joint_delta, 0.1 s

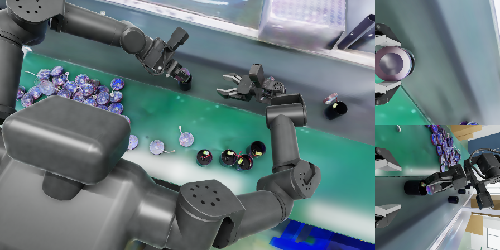R joints -40 -47 49 -67 -37 -8 69, 490 -190 124, 6 91 -40, 100 -7 0, 60. L joints -101 20 -128 -87 139 20 21, 494 -16 90, 26 -38 -89, -44 -87 24, 60. Camera 54 -190 921, 28 9 -96, 34 -94 1

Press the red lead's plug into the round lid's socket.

R500500500500500500500501 L489440498526536528584459
